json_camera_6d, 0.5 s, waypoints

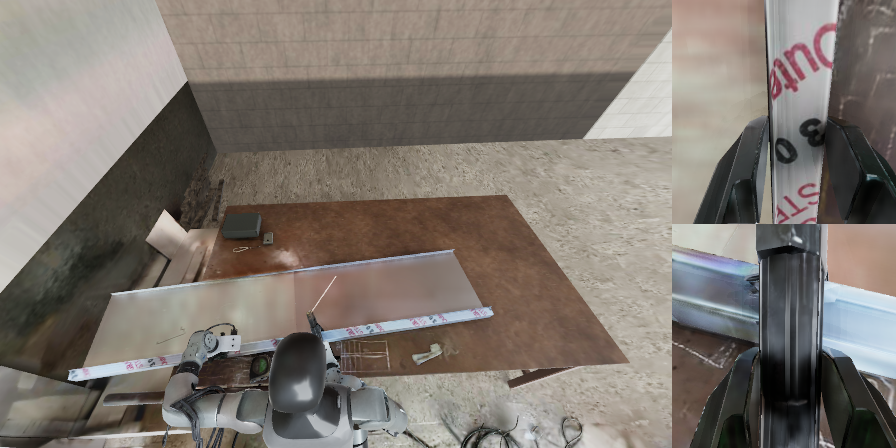R -54 456 937, -31 -24 92, 92 -31 23, 28. L -406 471 936, 12 60 79, 13 78 -61, 30. Camera 1052, 0 -66 -75
{"right": {"position": [-0.054, 0.456, 0.937], "rotation": [-0.233, -0.920, -0.315, 0.920, -0.314, 0.235], "gripper": 0.028}, "left": {"position": [-0.406, 0.471, 0.936], "rotation": [0.984, -0.176, -0.022, 0.127, 0.784, -0.608], "gripper": 0.030}}

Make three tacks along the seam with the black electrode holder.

{"right": {"position": [-0.057, 0.429, 0.929], "rotation": [-0.238, -0.920, -0.311, 0.918, -0.318, 0.237], "gripper": 0.000}, "left": {"position": [-0.403, 0.474, 0.937], "rotation": [0.982, -0.186, -0.034, 0.127, 0.782, -0.610], "gripper": 0.000}}
